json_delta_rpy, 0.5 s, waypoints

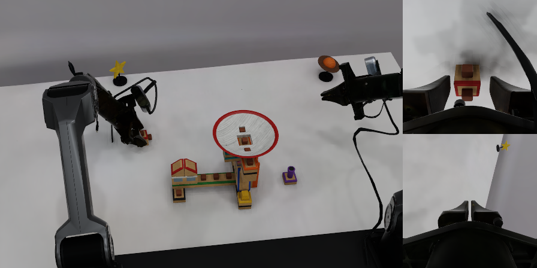R 418 -271 168, 51 64 -58, 53 29 80, 4. L 466 215 30, 7 -49 -87, 99 12 1, 53. Camera -489 151 1047, 68 -7 -73, -11 -99 0

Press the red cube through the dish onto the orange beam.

{"right": {"position": {"x": 0.5, "y": 0.5, "z": 0.1}, "rotation": {"roll": 0.0, "pitch": 0.1, "yaw": -0.1}, "grip": 0.03}, "left": {"position": {"x": -2.4, "y": -1.5, "z": -1.4}, "rotation": {"roll": 0.0, "pitch": 0.3, "yaw": -0.2}}}
